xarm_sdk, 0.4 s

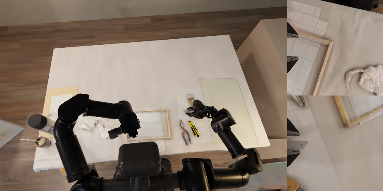R 408 -370 23, 32 56 -76, 87 -49 0, 27. L 271 39 124, 0 0 -100, 96 28 0, 34. Camera 63 -27 1184, 40 -2 -92, -8 -100 -1
right.set_servo_cartesian([407.9, -370.0, 23.4, 179.6, -40.2, 60.6])
right.set_gripper_position(212)
left.set_servo_cartesian([270.6, 38.7, 123.9, 180.0, 0.1, 106.0])
left.set_gripper_position(272)

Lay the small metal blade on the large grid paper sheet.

right.set_servo_cartesian([401.3, -378.9, 60.9, 180.0, -40.4, 60.3])
right.set_gripper_position(285)
left.set_servo_cartesian([270.6, 38.7, 123.9, 179.9, 0.1, 106.0])
left.set_gripper_position(277)
